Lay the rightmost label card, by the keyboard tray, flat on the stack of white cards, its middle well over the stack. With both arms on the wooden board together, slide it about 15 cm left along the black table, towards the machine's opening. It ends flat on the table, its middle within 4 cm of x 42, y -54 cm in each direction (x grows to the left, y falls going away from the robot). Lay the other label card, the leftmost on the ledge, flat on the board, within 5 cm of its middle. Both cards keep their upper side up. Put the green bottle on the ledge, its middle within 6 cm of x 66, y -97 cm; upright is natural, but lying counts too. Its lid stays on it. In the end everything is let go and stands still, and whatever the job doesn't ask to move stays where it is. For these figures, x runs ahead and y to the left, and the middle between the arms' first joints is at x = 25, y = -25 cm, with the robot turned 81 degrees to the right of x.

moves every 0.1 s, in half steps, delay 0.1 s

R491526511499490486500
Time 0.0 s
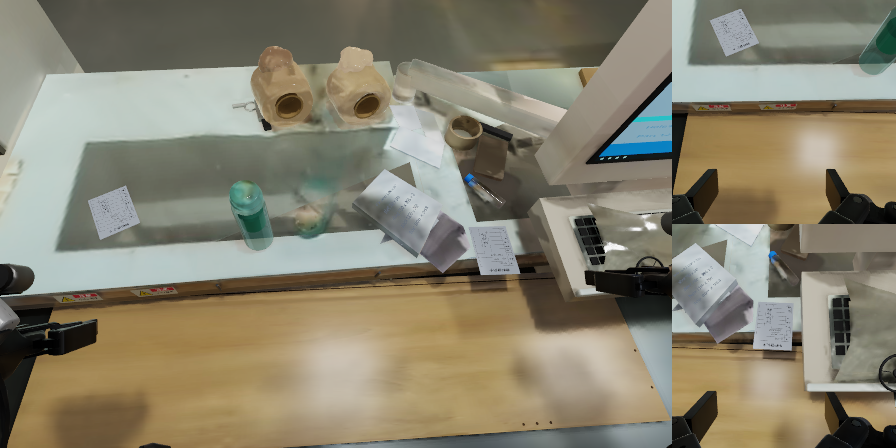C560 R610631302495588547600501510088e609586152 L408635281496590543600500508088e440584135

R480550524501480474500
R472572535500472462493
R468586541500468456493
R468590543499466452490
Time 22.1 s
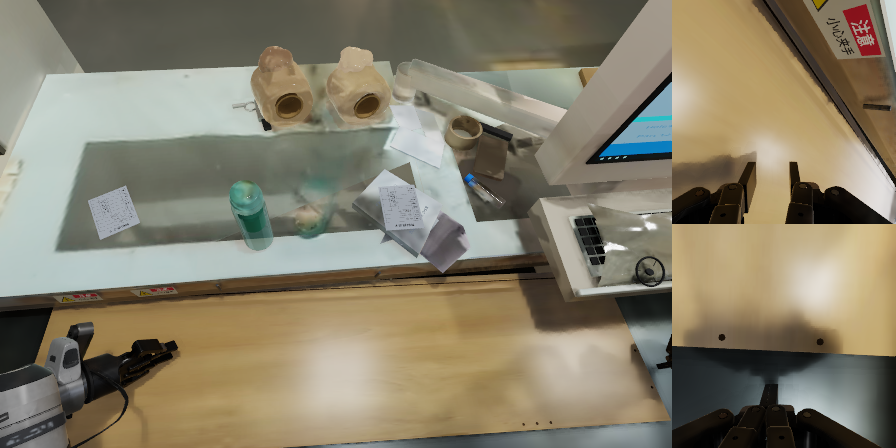C560 R696722283490600499490500599000e633569245 L416714289558566547552425542031e391568203

R498496502
R498496502
R498496500
hold
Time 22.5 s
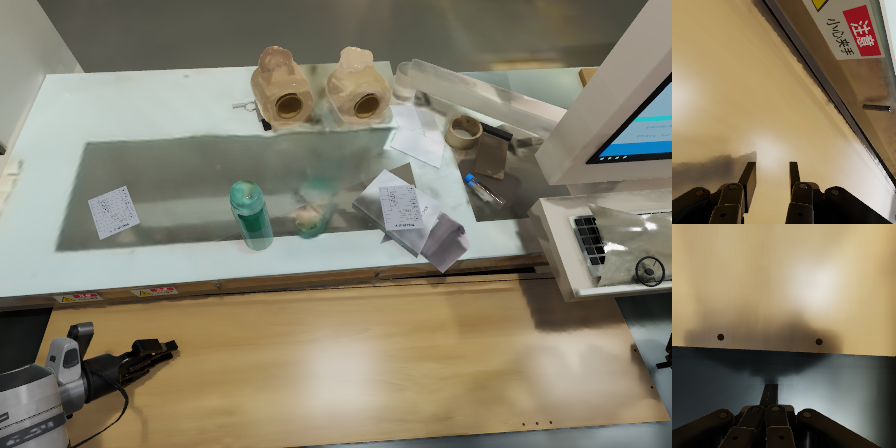C560 R696722283490599498490501599000e634569245 L416714289558566547552425542031e391568203

hold
hold
hold
hold
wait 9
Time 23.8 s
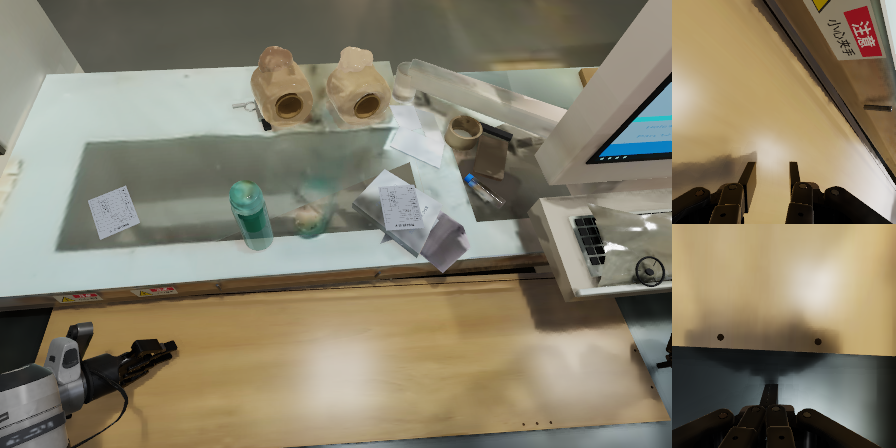C560 R696721283490599498490500599000e633569245 L416714289558567547552426542031e391568203

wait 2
R492502497 L502502498
R486504499 L502504498
R482504498 L502506498
R484504500e506496484 L502508498
R484504502e506494480 L500510498
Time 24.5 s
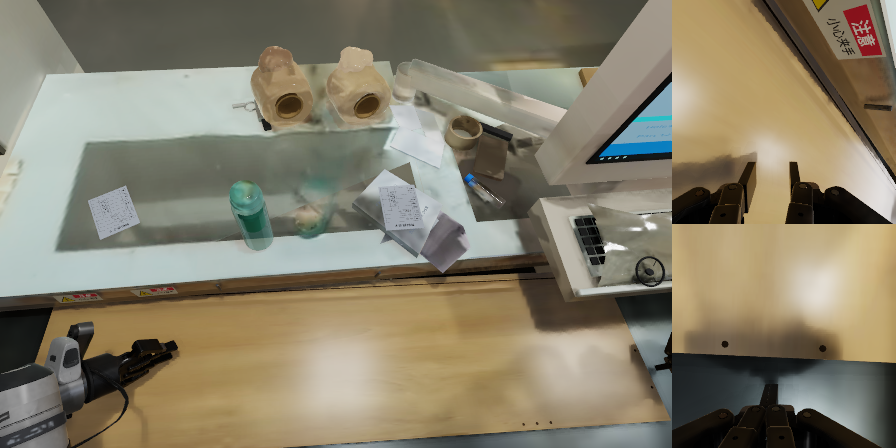C560 R694722282489599498490501599000e633568245 L416714289558567546553426542031e391568203

R485504505 L500512498
R488504503 L498514498
R490504503 L498512500
R493504505 L500514500
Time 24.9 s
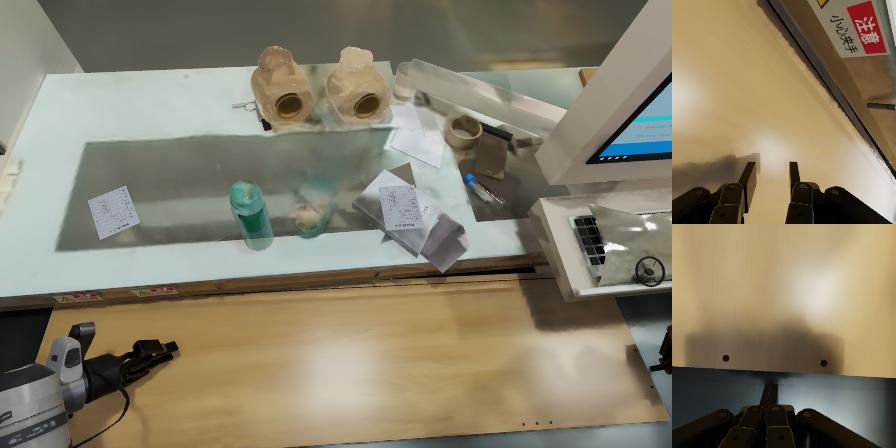C560 R691722282488599497490502599000e634568243 L416714288558568546553426542031e391568204

R499504506 L500514502
R503504506e513500485 L502514502
R505504507e516500483 L502514504
R504504504 L501514506
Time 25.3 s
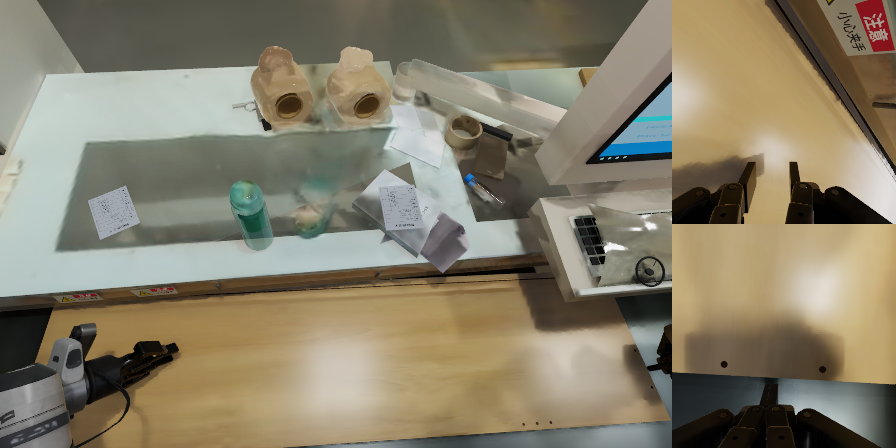C560 R690722282489599498489501599000e634567242 L416716288557568545553427543031e390569204

L499516506
L499516506
R498500504 L499514508e464524500
R500500500 L500500500500500500500
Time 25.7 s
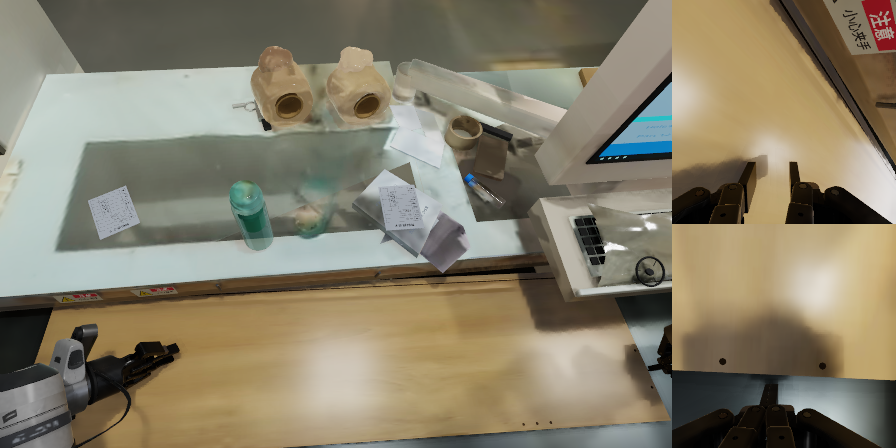C560 R691723282490599499490500599000e635567240 L416717288557568545553427543031e389569205

R500500500 L500500500
hold
hold
hold
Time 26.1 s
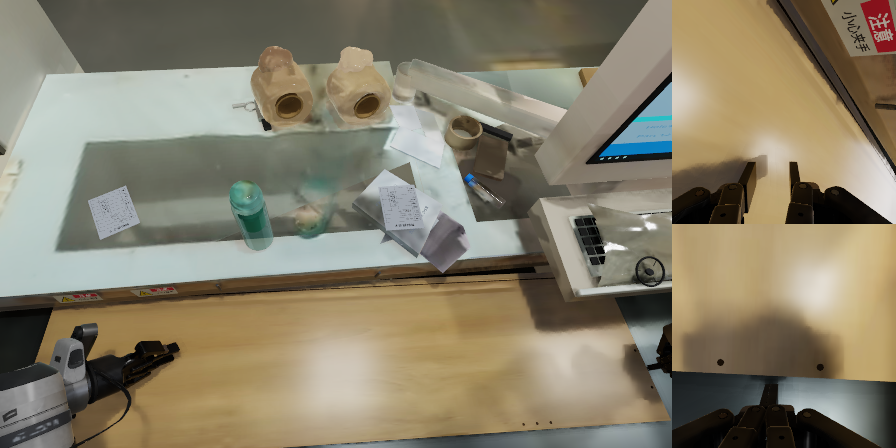C560 R691723282490599499490500599000e635567240 L416717288557568545553427542031e389570205

hold
L500502498
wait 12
R486502497
R474502495
R463504492
R459502492
R453502491 L497506494
R439504488 L493508489
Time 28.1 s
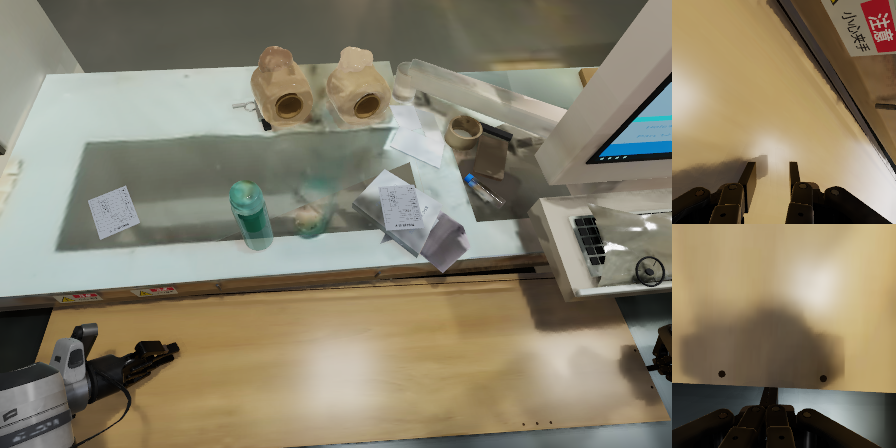C560 R689723282491600499490500600000e635567240 L416717288557568545553427542031e389569205

R429506485e484488478 L485508488
R419508482497500506500e484486478 L475508490
R410510479497500510500 L467508489
R400510474495498512500 L459508488
